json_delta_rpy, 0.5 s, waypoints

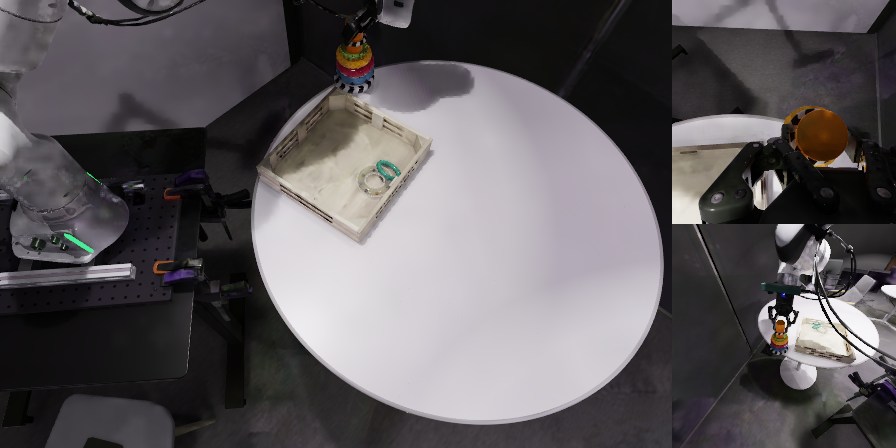R 579 397 152, -35 32 -88, 72 70 -3, 59. Camera 469 -437 826, 4 45 -89, 100 -8 0

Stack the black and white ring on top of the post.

{"arm": {"position": {"x": 8.9, "y": 8.3, "z": -20.0}, "rotation": {"roll": 2.7, "pitch": 0.2, "yaw": 0.3}, "grip": 0.47}}
